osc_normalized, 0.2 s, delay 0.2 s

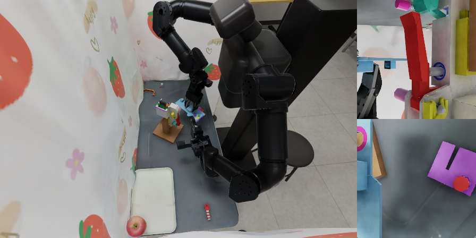R 194 -30 165, 20 17 -96, -64 77 0, 39. L 194 32 148, 17 -98 0, 0 0 100, 4. Camera 323 575 956, -5 -56 -83, -100 10 0

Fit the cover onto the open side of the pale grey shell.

[-0.002, -0.010, 0.051, 0.050, 0.098, 0.029, 0.22, 0.000, 0.000, 0.000, 0.000, 0.000, 0.000, 1.00]
